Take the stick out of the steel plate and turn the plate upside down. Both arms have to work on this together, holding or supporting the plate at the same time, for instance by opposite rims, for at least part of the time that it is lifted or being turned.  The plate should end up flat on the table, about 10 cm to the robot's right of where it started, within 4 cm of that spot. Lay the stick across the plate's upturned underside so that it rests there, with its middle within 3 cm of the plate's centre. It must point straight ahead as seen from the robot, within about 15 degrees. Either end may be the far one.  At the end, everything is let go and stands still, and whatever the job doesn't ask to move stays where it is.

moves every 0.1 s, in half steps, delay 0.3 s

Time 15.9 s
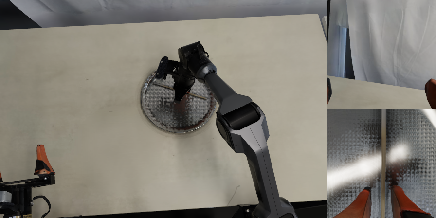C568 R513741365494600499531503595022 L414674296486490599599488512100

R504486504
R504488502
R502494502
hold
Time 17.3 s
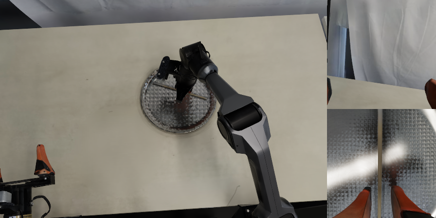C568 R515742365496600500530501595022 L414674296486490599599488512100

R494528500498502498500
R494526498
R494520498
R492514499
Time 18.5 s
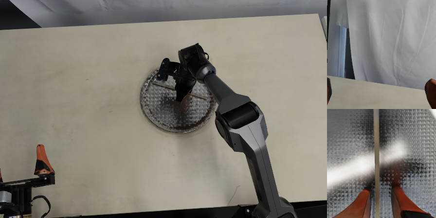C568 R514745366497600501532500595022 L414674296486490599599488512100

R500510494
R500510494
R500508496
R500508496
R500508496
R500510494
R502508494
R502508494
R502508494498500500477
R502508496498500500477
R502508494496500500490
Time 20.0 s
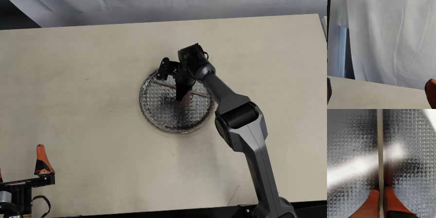C568 R514745367497600502532499595004 L414674296486490599599488512100

R502506494
R502506494
R500506494
R500506494
R500506494
R500506494
R500506494
R500506494
R500506494
R500506494
R500504494
R502506494
R500488494502500502497
R500470494506500504497
R501452492510500507497
R500434496512500507497
R498406502517500509497
R493380512523500512497
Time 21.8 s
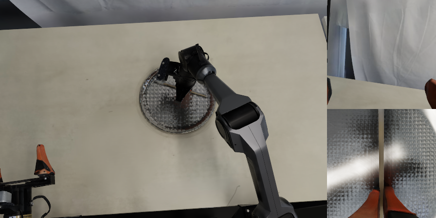C568 R515745365496600502532499595003 L414674296486490599599488512100

R509370515525508514497
R529376512523518514497
R558410506517530509497
R580438504512540507497
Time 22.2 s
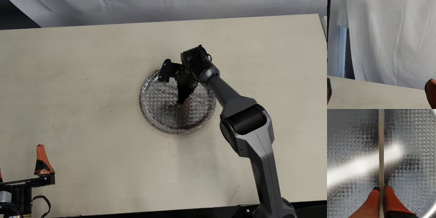C568 R516734363494600507532496595003 L414674296486490599599488512100

R568454507510534507497
R570458507510534507497
R574458505510536505497
R564456507510532505497
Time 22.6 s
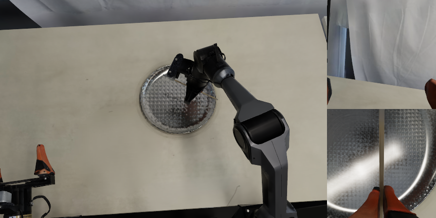C568 R526731360494600507549496587003 L414674296486490599599488512100

R570458507510534505497
R576460506510536503497
R566458509510532503497
R570460507510534503497
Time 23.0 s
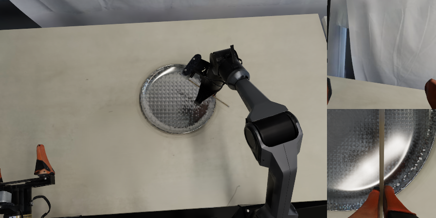C568 R537732358495600506564499577003 L414674296486490599599488512100

R578462506510536503497
R570462507510532501497
R574462505510534501497
R578464504510536501497
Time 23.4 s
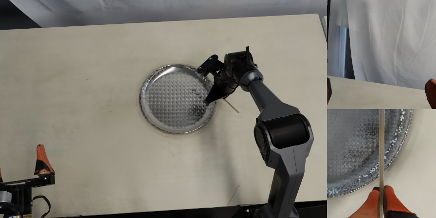C568 R548732356497600504577500564004 L414674296486490599599488512100

R570462507510530501497
R576464506510532501497
R580464504510536499497
R570464505510530499497
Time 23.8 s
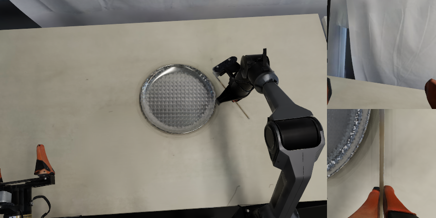C568 R559733354497600502587502549004 L414674296486490599599488512100

R576466506510532499497
R582468502508536499497
R572466503508532499497
R572482503508530497497
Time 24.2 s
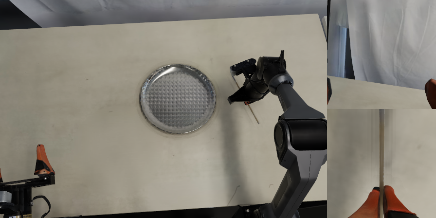C568 R570734352498600500595502533004 L414674296486490599599488512100

R566496501508528497497
R564504501506526496497
R546514507508518497497
R529514512508508497497
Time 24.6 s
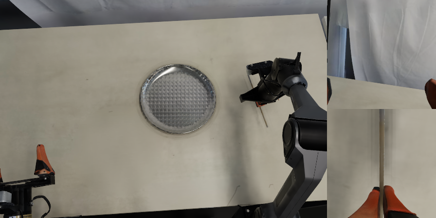C568 R580736350498600499599502516004 L414674296486490599599488512100

R517512515510504497497
R515506517510502497497
R515498517510502497497
R515492517510502497497
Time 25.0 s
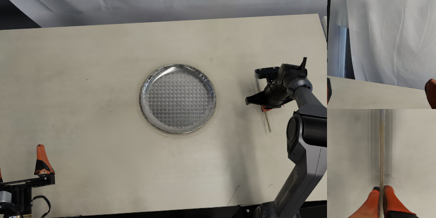C568 R583743349498600498599502511004 L414674296486490599599488512100

R513490517510502499497
R513492517510502499497
R513494515510500499497
R513496515510502497497
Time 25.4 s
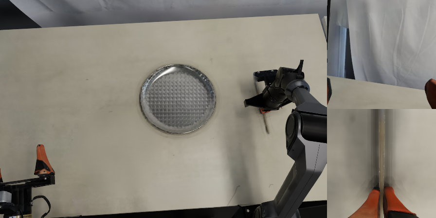C568 R583745349498600498599502511004 L414674296486490599599488512100

R513496513508502497497
R511494509506502498497
R512494507
R512494507
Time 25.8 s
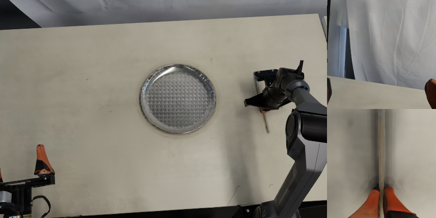C568 R583745350499600500599501511004 L414674296486490599599488512100

R512494507
R510494507
R510494507
R510494507
R510494507
R510494507
R510494507
R510494507
R510494507
R510494507506502498514
R510494507506502498509
R510494507504500498505
R510496505
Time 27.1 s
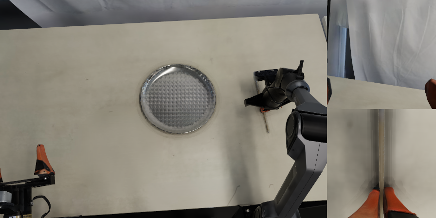C568 R583745351499600501599501511009 L414674296486490599599488512100

R510496505
R508494505
R508494505502500498514
R508494505502500498514
R508476503502500498508
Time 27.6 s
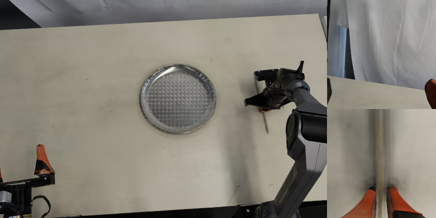C568 R583745351499600502599501510012 L414674296486490599599488512100

R506456502
R488432501502504506500
R470408504503506514500
R446416504504512526500
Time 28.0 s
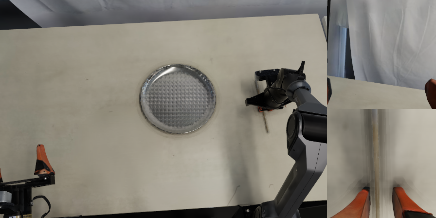C568 R585745351499600502600501510025 L414674296486490599599488512100

R428436503505516536500
R418454500505518540500
R414460498505518542500
R412462493503518544500
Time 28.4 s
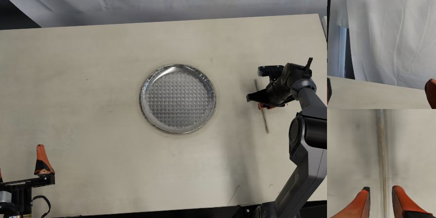C568 R580737351489599502599511503025 L414674296486490599599488512100

R412462493505518544500
R412462495505518544500
R418460498505516540500
R436462501506510531500
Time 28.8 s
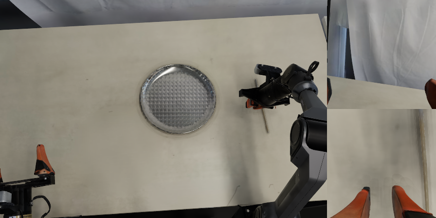C568 R566736349465594506593535489025 L414674296486490599599488512100

R446462502508508527500
R450464502508506523500
R452464502508504521500
R458466505509504517500
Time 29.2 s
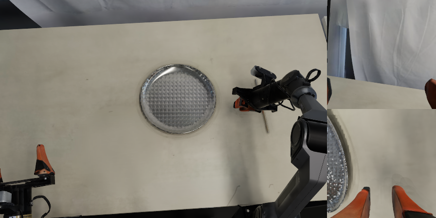C568 R558735348451587509585549480025 L414674296486490599599488512100

R463466507509502515500
R469468508509500511500
R469468508509498511500
R467468506507498511500
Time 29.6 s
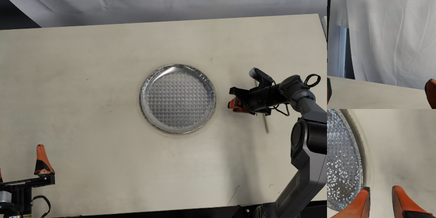C568 R554734348445583512579556476025 L414674296486490599599488512100

R466468503507500513500
R468468504507500511500
R474470504507498509500
R477470506510496505500
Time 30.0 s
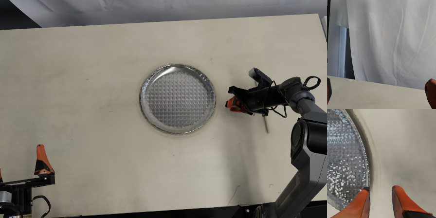C568 R553734348443581514577559474025 L414674296486490599599488512100

R482470505510494505500
R482470505508494503500
R482470505508494503500
R482470505508494503500
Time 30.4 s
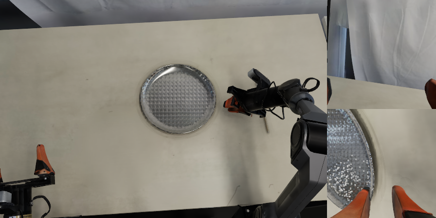C568 R551734348441579514575560473025 L414674296486490599599488512100

R486474505506496504500
R490482503504496504500
R494488502
R496492502
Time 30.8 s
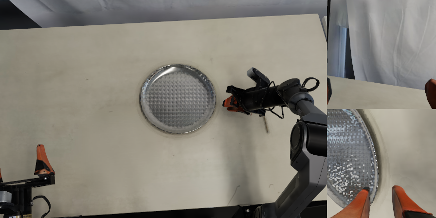C568 R550731348440579515575562476025 L414674296486490599599488512100

R498496502
hold
hold
hold
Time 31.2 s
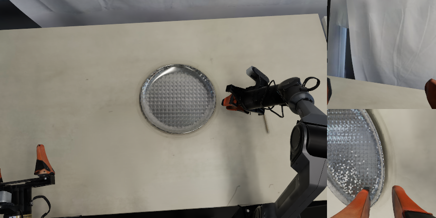C568 R549730348439578515575562477025 L414674296486490599599488512100

hold
R492516501
R484532505
R475548506
R475558506
R478556504
R482548503496504498500
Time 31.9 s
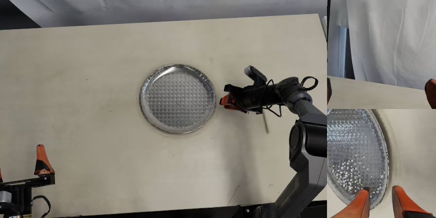C568 R546732350438577516574564480025 L414674296486490599599488512100

R486542501496504498500
R488536499496504496500
R490534497496504496500
R490530497496502496500
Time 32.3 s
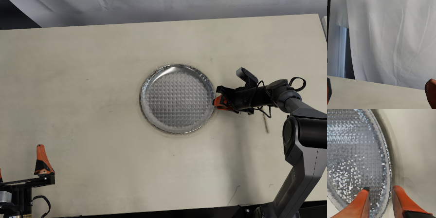C568 R542737351438577516574564480025 L414674296486490599599488512100

R490528497
R490526497
R492522499
R498522498496504498500
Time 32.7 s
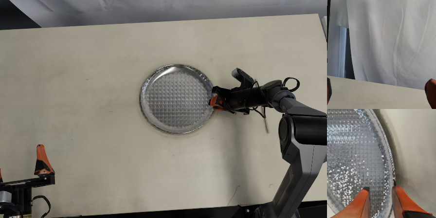C568 R539739352438577516574564480025 L414674296486490599599488512100

R502524498496504498500
R504524496494502496500
R506524494494502496500
R506524494494502496500
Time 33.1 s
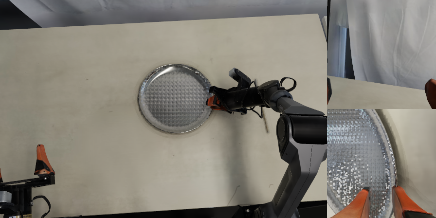C568 R538739352438577517574564479025 L414674296486490599599488512100

R506520494496502496500
R504512496
R502502496
hold
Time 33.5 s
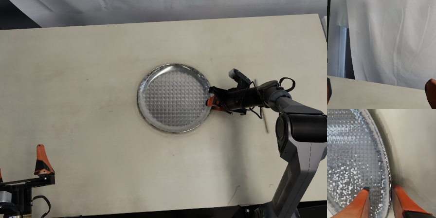C568 R538741352439578516574563478025 L414674296486490599599488512100

hold
hold
hold
hold
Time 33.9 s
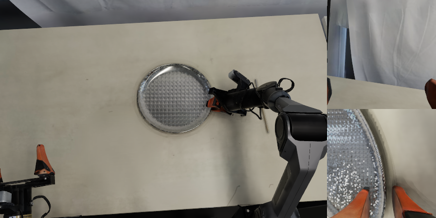C568 R538742352440578516575562477025 L414674296486490599599488512100

hold
R494498502
R490500501
R486500501
R486502503
R490500503
R496500504
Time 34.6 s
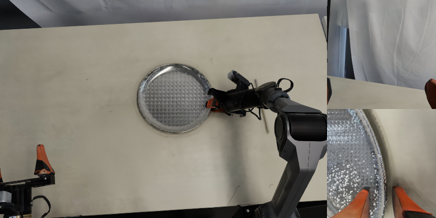C568 R537742351440578515575562478025 L414674296486490599599488512100

R498500504
R500500504
R500498506
R500500504
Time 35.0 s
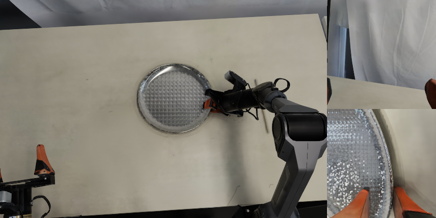C568 R536742351440578515575562478025 L414674296486490599599488512100

R500500504
hold
hold
hold
hold
